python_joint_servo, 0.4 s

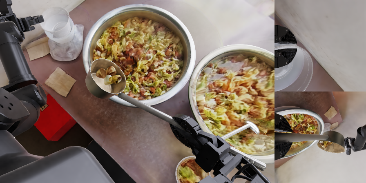R joints -87 -74 116 -128 -2 -19 10, 305 -25 380, 11 91 -40, 58 27 77, 20. L joints -11 19 67 -80 -15 51 -40, 297 760 164, 63 39 -67, 65 -74 19, 9. Camera 171 10 962, 21 19 -96, 67 -74 0
right.servo_j([-1.521, -1.287, 2.019, -2.228, -0.027, -0.338, 0.175])
right.gripper.move(0.020)
left.servo_j([-0.188, 0.339, 1.164, -1.389, -0.259, 0.896, -0.694])
left.gripper.move(0.009)

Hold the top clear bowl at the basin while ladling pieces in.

right.gripper.move(0.000)
left.servo_j([-0.099, 0.394, 1.076, -1.608, -0.253, 1.085, -0.856])
left.gripper.move(0.000)
